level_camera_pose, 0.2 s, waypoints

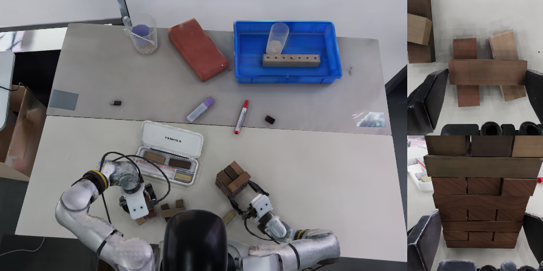R 103 1050 241, -63 15 76, 77 1 64, 70. L -192 1059 188, 13 92 -36, -94 0 -35, 68. Camera 1086, 0 93 37, 100 0 0
R526763310437515576577501564070 L452765297513592464406500465068

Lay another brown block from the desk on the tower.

R526763310437515576577501564057 L452765297513592464406500465057
